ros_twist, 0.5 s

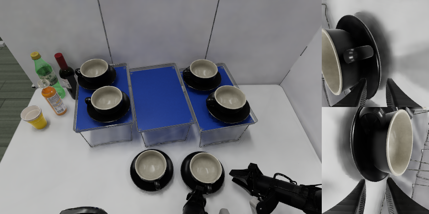R 227 -228 74, 49 66 -57, 44 37 82, 23. L 173 -101 49, 70 -25 -67, -64 21 -74, 23. Camera 1 8 732, 61 0 -79, 0 -100 0

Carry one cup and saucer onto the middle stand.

right_twist: {linear: {x: -0.015, y: 0.013, z: -0.034}, angular: {x: -0.13, y: -0.04, z: 0.21}}
right_gripper: {position: 0.022}
left_twist: {linear: {x: -0.001, y: -0.001, z: -0.002}, angular: {x: -0.01, y: -0.01, z: 0.01}}
left_gripper: {position: 0.022}
